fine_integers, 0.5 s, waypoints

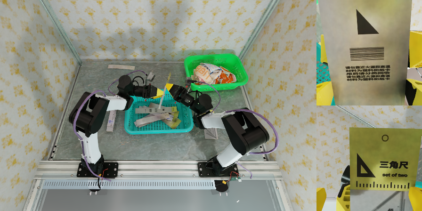R 344 -52 237, 54 81 21, 51 -11 -85, 93. L 328 -19 205, -15 -99 4, -48 11 87, 73. Camera -112 3 855, 50 -1 -87, 0 -100 0
34366,-5199,23719,-14132,562,-9120,9292,32777,-1860,20527,14524,-5032,2878,7334

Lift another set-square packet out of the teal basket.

34538,-4718,22414,-14462,612,-8914,9256,32403,-1951,20759,14442,-5236,2840,6758
